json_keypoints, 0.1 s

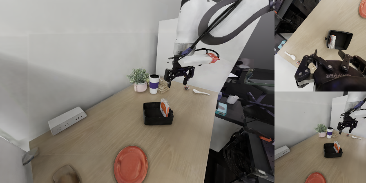R 596 47 214, -2 -4 -100, 67 74 -4, 88. Camera 485 521 463, 55 -65 -53, -78 -63 -4
{"arm": {"points": [597.9, 51.5, 334.0, 559.2, 6.7, 216.3, 632.0, 86.9, 211.8]}}

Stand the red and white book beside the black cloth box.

{"arm": {"points": [618.5, 75.1, 312.2, 578.7, 37.8, 192.4, 657.5, 112.2, 192.0]}}
